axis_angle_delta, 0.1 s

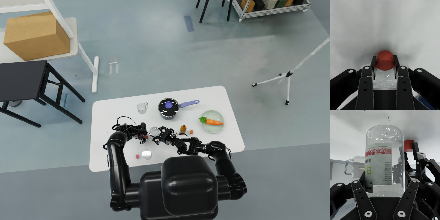R 397 106 82, 57 68 -46, -76 65 1, 68. L 379 175 18, 4 -35 -94, 100 9 0, 31. Camera 46 40 1272, 40 -3 -92, -9 -100 -1

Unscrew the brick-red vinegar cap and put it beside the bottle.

right gripper: 2.8
left position: 0.0 0.0 0.0; rotation: 0.16 0.09 -0.98 0.5; gripper: 5.6
